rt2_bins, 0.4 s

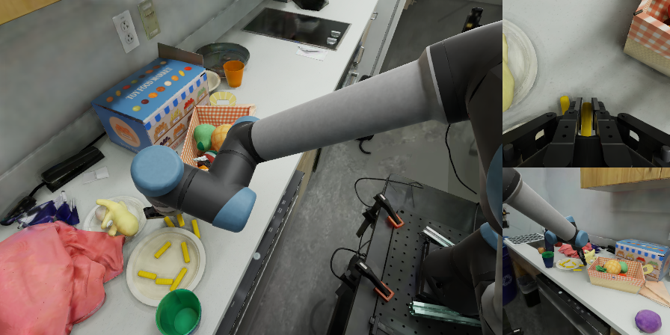R 660 196 45, 28 -20 -94, -58 -82 0, 11. Camera 335 411 631, 30 -56 -77, -88 -48 0

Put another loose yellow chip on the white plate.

0 99 175 125 128 128 128 255
